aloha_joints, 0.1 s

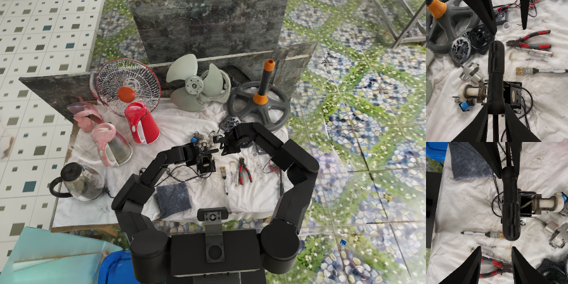R joints -70 30 70 -75 -78 56 68, 472 -65 276, -7 51 -86, 99 14 0, 32. L joints 46 -26 -42 97 43 -39 -64, 469 38 267, 37 -59 -72, -93 -17 -34, 18. Camera -92 1 1385, 49 -2 -87, -6 -100 -1
[0.798, -0.453, -0.737, 1.687, 0.757, -0.683, -1.119, 0.18, -1.227, 0.528, 1.226, -1.311, -1.365, 0.975, 1.184, 0.32]

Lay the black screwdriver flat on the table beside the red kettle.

[0.765, -0.536, -0.686, 1.720, 0.770, -0.664, -1.117, 0.00, -1.254, 0.546, 1.245, -1.304, -1.366, 1.035, 1.188, 0.25]
